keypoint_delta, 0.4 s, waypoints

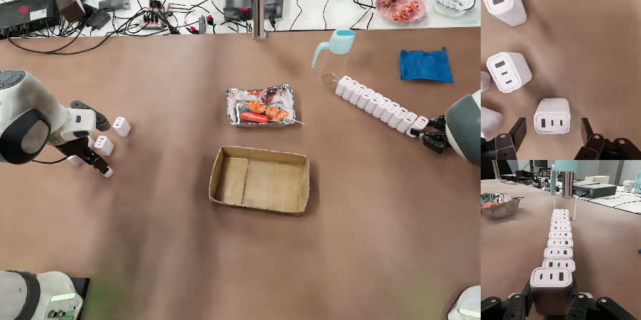R 499 739 484, -67 41 62, 68 -1 74, 44. L -466 726 375, 0 100 -2, 84 -1 -55, 69. Camera 782, -5 89 46, 100 5 0

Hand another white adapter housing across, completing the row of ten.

R500507510528506526475508467 L502512501498501508505500502
